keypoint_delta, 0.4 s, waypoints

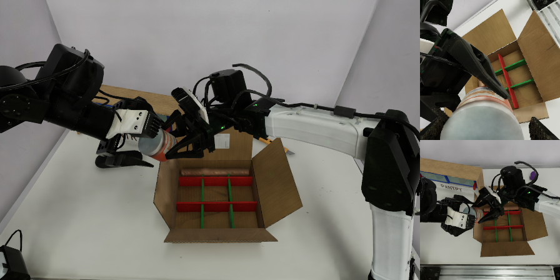R -86 365 388, -84 11 -53, 53 0 -85, 59. L -105 351 376, 77 62 18, -20 50 -84, 85. Camera 678, 1 67 74, 100 -2 0

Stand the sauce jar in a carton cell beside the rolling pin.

R500500499521500465479500535 L500499501515466557488532445
